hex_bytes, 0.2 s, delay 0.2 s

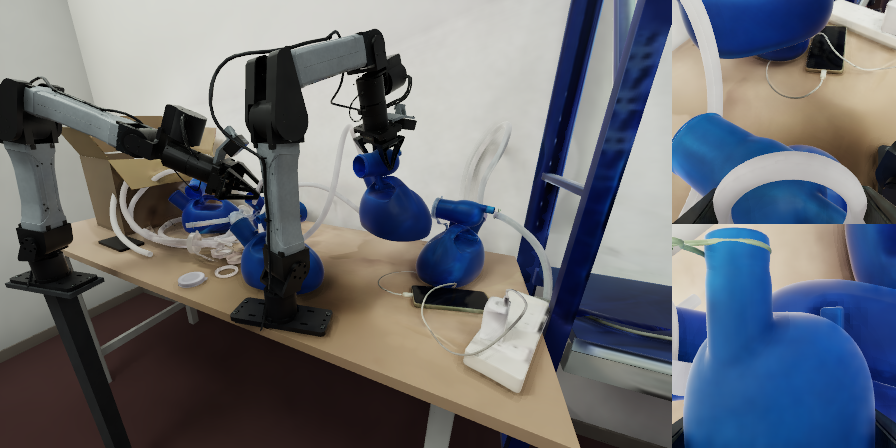R 112 78 702, 23 92 31, 52 15 -84, 65. L -178 132 607, 91 42 5, 3 4 -100, 56. Camera 369, 0 33 94, 100 0 0

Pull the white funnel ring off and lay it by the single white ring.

82B79D8918977B1672BF96BF84681D8016C8815882
